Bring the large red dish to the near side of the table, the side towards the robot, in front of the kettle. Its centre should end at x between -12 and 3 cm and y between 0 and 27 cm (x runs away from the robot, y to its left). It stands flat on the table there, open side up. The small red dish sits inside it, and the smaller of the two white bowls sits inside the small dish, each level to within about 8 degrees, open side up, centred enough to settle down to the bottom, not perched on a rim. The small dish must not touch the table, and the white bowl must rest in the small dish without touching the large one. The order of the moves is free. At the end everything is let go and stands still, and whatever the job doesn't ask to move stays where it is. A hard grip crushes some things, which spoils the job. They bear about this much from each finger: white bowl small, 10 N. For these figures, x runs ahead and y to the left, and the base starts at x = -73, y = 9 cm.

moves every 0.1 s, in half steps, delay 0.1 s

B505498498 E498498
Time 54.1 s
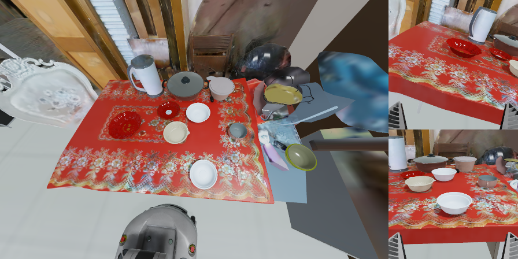C562 R497616180511533594599499489119e460577019 L366616189508537593596471503119e366576026 E500530

B509496499
B514495500
B518493500
B519491500
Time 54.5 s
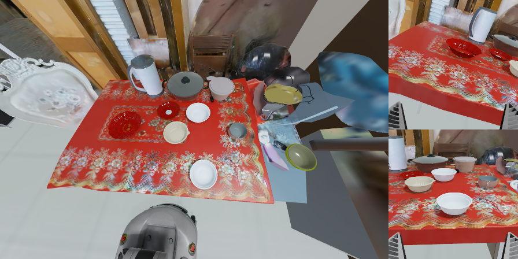C562 R498616181511533594599499489119e460577020 L366616190508537593596471503119e367576027 E500530

B520490500
B520490500
B520490500
B520490500
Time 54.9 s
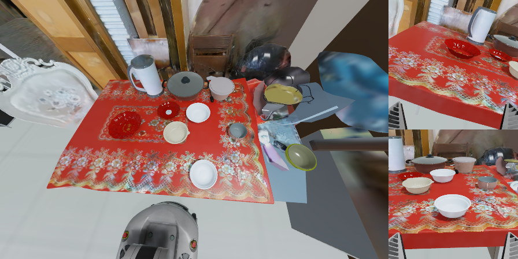C562 R500616185511533594599499489119e462577025 L369616195508537593596471503119e369576032 E500530

B520490500
B520490500
B520490500
B520490500
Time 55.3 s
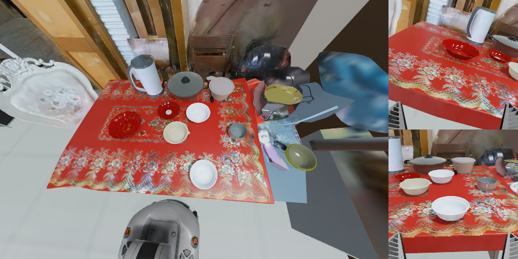C562 R502616190511533594599499489119e464577029 L371616199508537593596471503119e371576036 E500530

B520490500
B520490500
B520490500
B520491500
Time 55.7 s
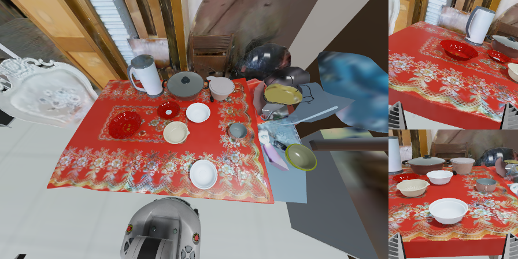C562 R504616194511533594599499489119e467577034 L373616204508537593596471503119e374576040 E500530

B520491500
B520491500
B520490500
B520490500
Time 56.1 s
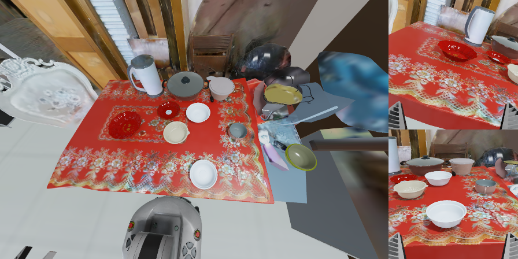C562 R507616199511533594599499489119e469577038 L375616208508537593596471503119e376576045 E500530

B520490500
B520490500
B520490500
B520490500
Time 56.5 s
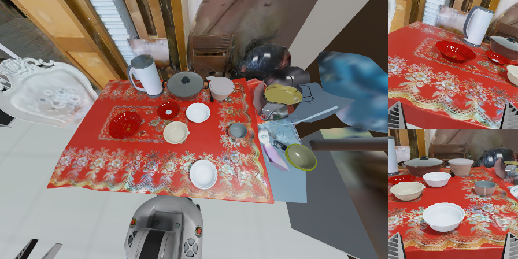C562 R509616203511533594599499489119e471577042 L378616213508537593596471503119e378576049 E500530

B520490500
B520490500
B520490500
B520490500
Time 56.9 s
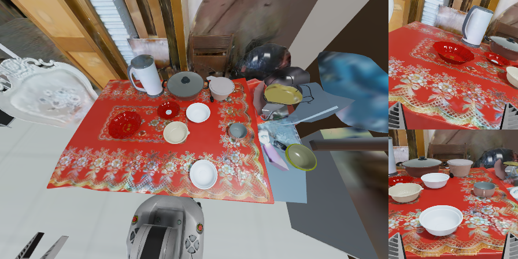C562 R511616208511533594599499489119e474577047 L380616217508537593596471503119e380576054 E500530

B520490500
B520490500
B520490500
B520490500
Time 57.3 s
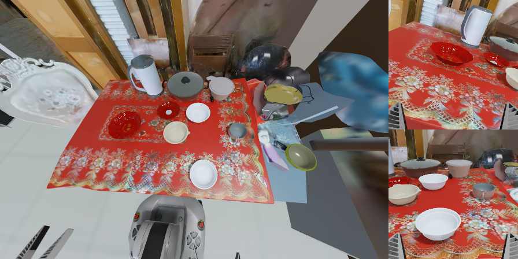C562 R514616212511533594599499489119e476577051 L382616221508537593596471503119e383576058 E500530

B520490500
B520490500
B520490500
B520490500
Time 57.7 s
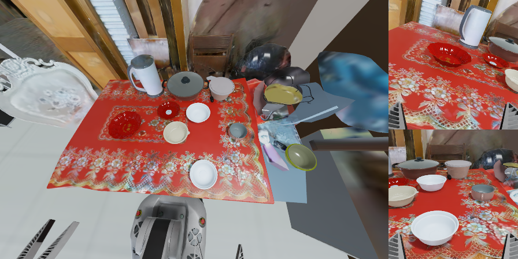C562 R516616216511533594599499489119e478577056 L385616226508537593596471503119e385576063 E500530

B520490500
B520490500
B520491500
B520491500
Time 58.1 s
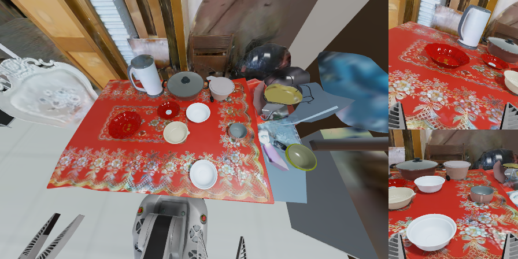C562 R518616221511533594599499489119e481577060 L387616230508537593596471503119e387576067 E500530

B520491500
B520490500
B520490500
B520490500
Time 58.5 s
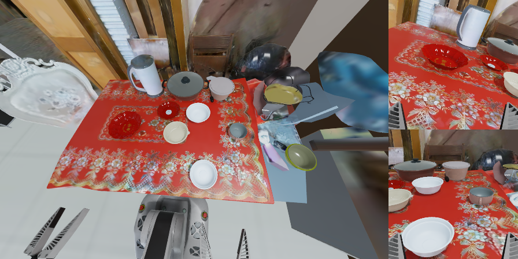C562 R520616225511533594599499489119e483577065 L389616235508537593596471503119e390576071 E500530

B520490500
B520490500
B520490500
B520490500
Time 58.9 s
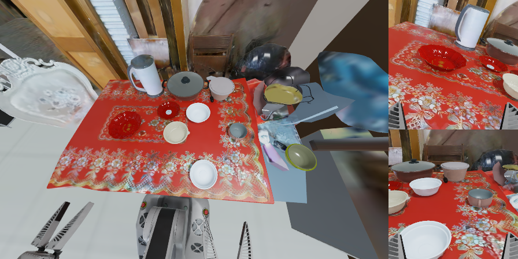C562 R523616230511533594599499489119e485577069 L392616239508537593596471503119e392576076 E500530

B520490500
B520490500
B520490500
B515492500
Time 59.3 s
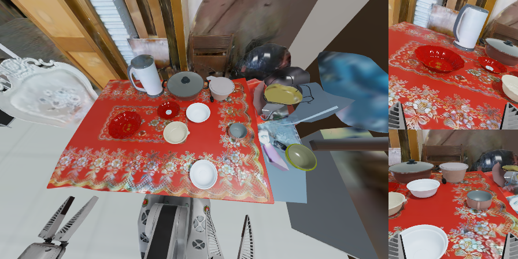C562 R525616234511533594599499489119e487577073 L394616244508537593596471503119e394576080 E500530

B511494500
B506496500
hold
hold
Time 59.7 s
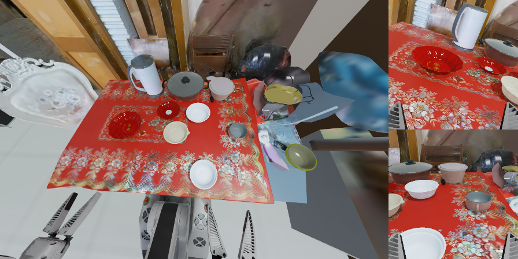C562 R526616237511533594599499489119e489577076 L395616246508537593596471503119e396576083 E500530

hold
hold
L485508515500500498460
L471518533500498496460
L466520547499498494460e464574549
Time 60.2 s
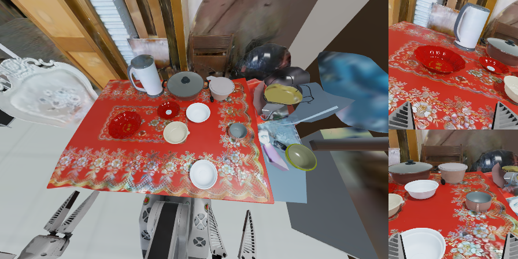C562 R526616237511533594599499489119e489577076 L393618248508537592596471504087e395580085 E500530

L463520554499498492460e447574555
L463520558499500494465
L465520559499498492489
L468518563499496488500e468564571
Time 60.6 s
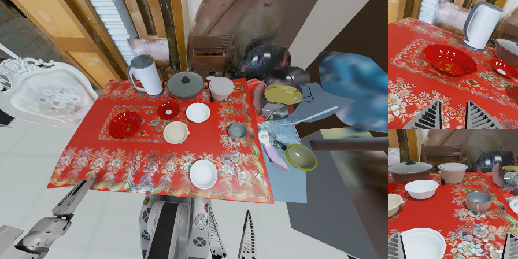C562 R526616237511533594599499489119e489577076 L384623258508539592594467506030e388594096 E500530

L468518563497494488500e465558574
L480510542497498494500
L486508545499496490500
L479516556496492482500
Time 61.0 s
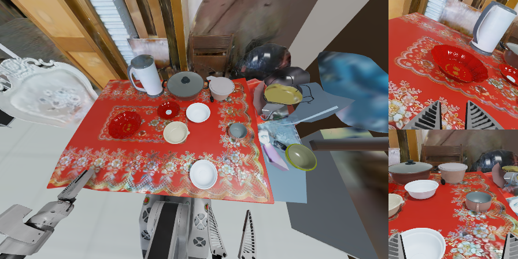C562 R526616237511533594599499489119e489577076 L378627268507540591591460510030e383604109 E500530

L474516567494492480500e490548589
L486506547497496488500e479526556
L486506547497494486500
L483514558494492478500
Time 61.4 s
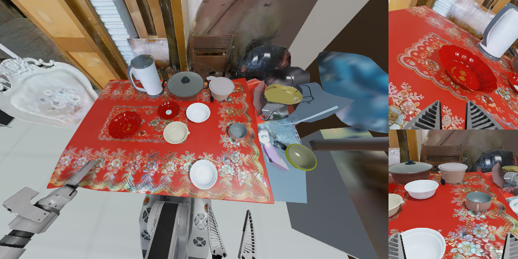C562 R527616237511533594599499489119e489577076 L373630278507543590586451516030e382612124 E500530

L484512568494490478500e494528589
L487508572494490476500e488520587
L483510572494490476500
L482508568494490478500
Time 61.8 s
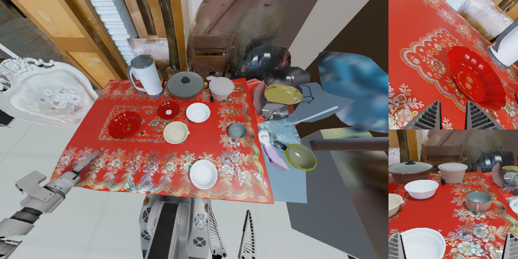C562 R527616237511533594599499489119e489577076 L369634291508547588575440526030e382617140 E500530

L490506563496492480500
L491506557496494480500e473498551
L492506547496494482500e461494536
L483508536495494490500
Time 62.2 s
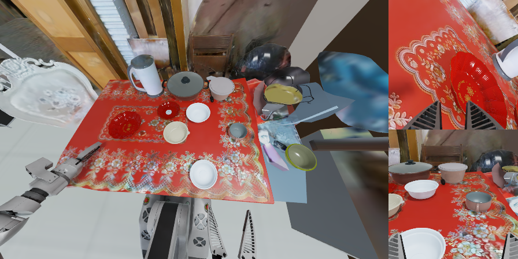C562 R527616237511533594599499489119e489577076 L366636302509549586564431532030e381618154 E500530

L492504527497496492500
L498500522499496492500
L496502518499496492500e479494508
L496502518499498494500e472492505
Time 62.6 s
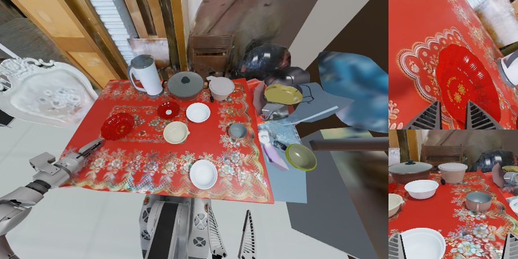C562 R527616237511533594599499489119e489577076 L365637307510551586559428536030e379617160 E500530

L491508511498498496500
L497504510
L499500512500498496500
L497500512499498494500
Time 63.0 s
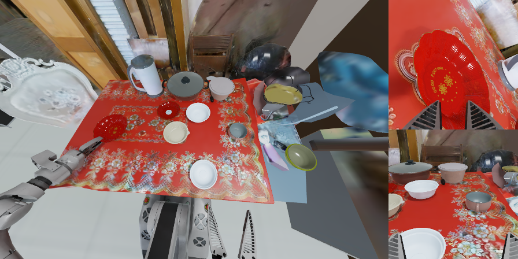C562 R527616237511533594599499489119e489577076 L364638310510551585557427537030e375616161 E500530

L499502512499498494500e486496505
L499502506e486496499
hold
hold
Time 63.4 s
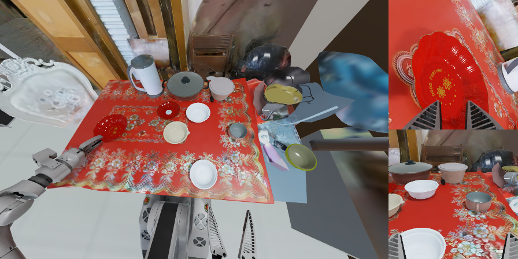C562 R527616237511533594599499489119e489577076 L363638312510551585555426538030e374616162 E500530

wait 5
L480500496
L459500492
L439502488
L432502486
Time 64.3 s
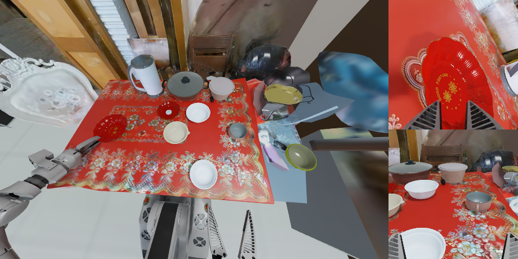C562 R527616237511533594599499489119e489577076 L358639310510551585554425538030e371615162 E500530

L439502488
L450510503e451478496
L451518517e448474505
L467524529
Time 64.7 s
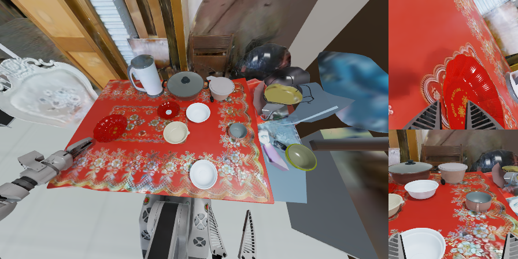C562 R527616237511533594599499489119e489577076 L347640310511551585554425538030e363611161 E500530

L490526539
L502522546
L500520544
L500518542
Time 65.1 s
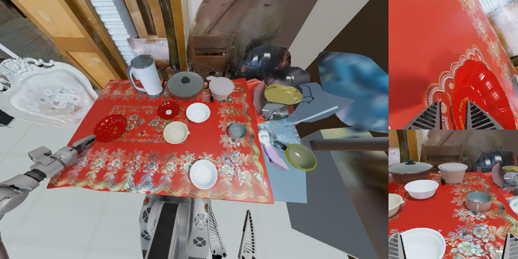C562 R527616237511533594599499489119e489577076 L345646317511552585555425538030e359609166 E500530

L500518542
L496508526500498502470
L495498509500498502470
L496496502500500500490
